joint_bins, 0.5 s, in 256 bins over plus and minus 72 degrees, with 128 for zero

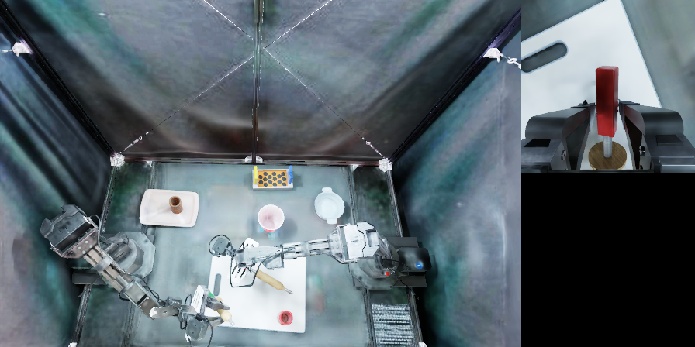R joints 4 28 -10 -4 64 35, -24 35 81, 5 12 -99, 88 -47 -2, 18. L joints -43 -7 40 -93 -34 96, -189 82 190, -7 -87 -49, 90 -26 35, 24. Camera -215 12 1253, 43 -3 -90, 0 -100 4

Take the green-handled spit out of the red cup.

128 128 128 128 128 129 0 128 128 128 128 128 128 0
